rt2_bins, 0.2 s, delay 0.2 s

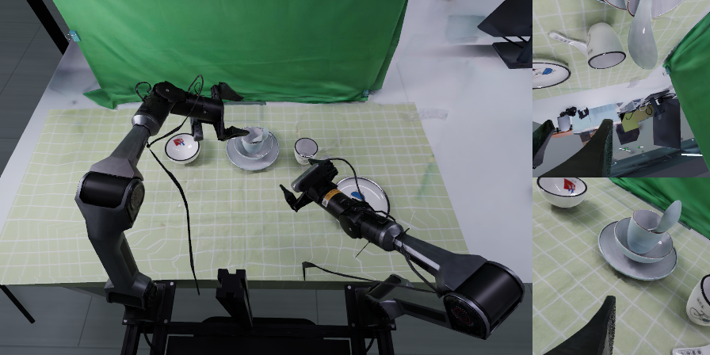R 293 -93 170, 73 50 -46, 64 -73 23, 98. L 445 67 228, 29 -78 -56, 95 18 24, 98. Camera -108 4 880, 48 -1 -87, 1 -100 3

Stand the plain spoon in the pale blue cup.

1 128 128 128 128 128 128 1 128 128 128 128 128 128 1
